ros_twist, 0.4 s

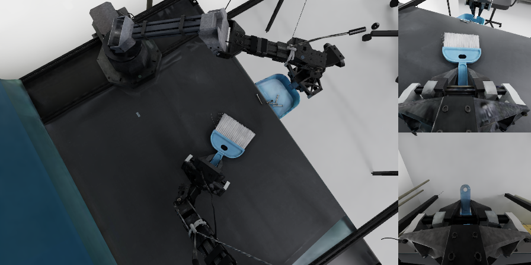R -482 -84 -49, -12 -1 -99, 0 100 -1, 22. L -64 -3 16, -77 -30 -57, -38 92 3, 24. Camera 11 9 792, -10 -15 -98, -85 53 0

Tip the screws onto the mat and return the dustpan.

right_twist: {linear: {x: 0.001, y: 0.001, z: 0.000}, angular: {x: 0.00, y: 0.00, z: 0.00}}
right_gripper: {position: 0.000}
left_twist: {linear: {x: -0.002, y: -0.020, z: 0.094}, angular: {x: 0.21, y: -0.62, z: -0.14}}
left_gripper: {position: 0.000}
